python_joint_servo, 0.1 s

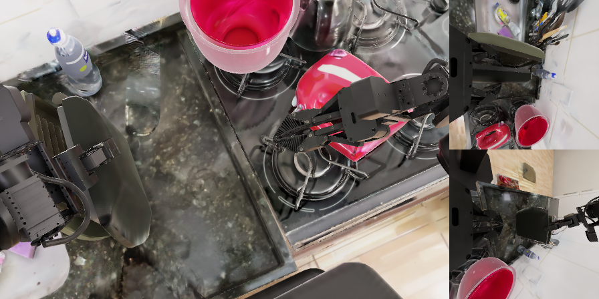R joints 4 -44 -10 -147 -13 51 69, 352 -136 242, 26 76 -60, 97 -22 14, 0. L joints 42 122 45 -126 162 17 49, 443 151 256, 40 -20 -89, -2 -98 22, 51. Camera 153 51 1039, 26 -12 -96, -41 -91 0
right.servo_j([0.075, -0.770, -0.178, -2.561, -0.222, 0.898, 1.201])
right.gripper.move(0.000)
left.servo_j([0.729, 2.127, 0.786, -2.203, 2.829, 0.300, 0.853])
left.gripper.move(0.051)

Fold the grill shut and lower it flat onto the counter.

left.servo_j([0.730, 2.126, 0.782, -2.201, 2.834, 0.308, 0.854])
left.gripper.move(0.066)
